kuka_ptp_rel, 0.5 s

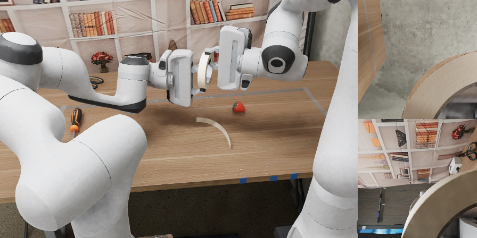R joints 47 4 -45 -145 115 102 -15, 499 -63 303, 43 90 -1, -1 -1 -100, 20. L joints 49 78 -70 -110 -20 121 72, 508 -50 210, -41 -91 1, 0 1 100, 47. Camera -449 139 773, 80 -9 -59, -12 -99 -1

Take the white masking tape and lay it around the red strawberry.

R: PTP_REL {A1 -0.36, A2 -1.83, A3 -0.85, A4 2.28, A5 -11.82, A6 10.66, A7 3.35}
R: GRIP(0.0)
L: PTP_REL {A1 5.21, A2 -9.18, A3 0.69, A4 -3.04, A5 1.74, A6 3.21, A7 -7.13}
L: GRIP(54.9)
